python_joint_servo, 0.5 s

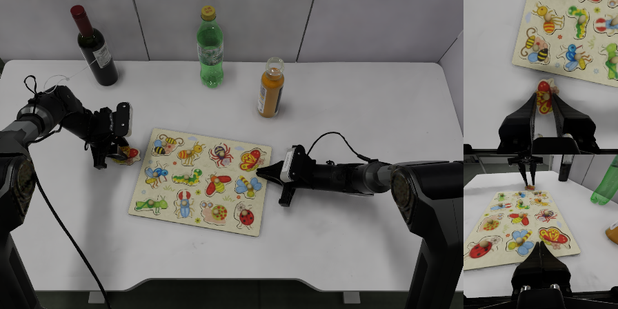R joints 8 130 -53 -78 -54 20, 362 -78 17, 24 85 -46, 96 -27 0, 0. L joints 2 124 -82 -26 54 106, 413 256 24, 3 -34 -94, -100 -6 -1, 27. Camera 9 -3 847, 44 0 -90, 1 -100 1
right.servo_j([0.132, 2.264, -0.923, -1.356, -0.949, 0.348])
right.gripper.move(0.000)
left.servo_j([0.029, 2.161, -1.440, -0.446, 0.941, 1.859])
left.gripper.move(0.027)

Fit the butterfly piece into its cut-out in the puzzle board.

right.servo_j([0.134, 2.265, -0.912, -1.353, -0.925, 0.344])
left.servo_j([0.025, 2.144, -1.439, -0.436, 0.962, 1.838])
left.gripper.move(0.000)
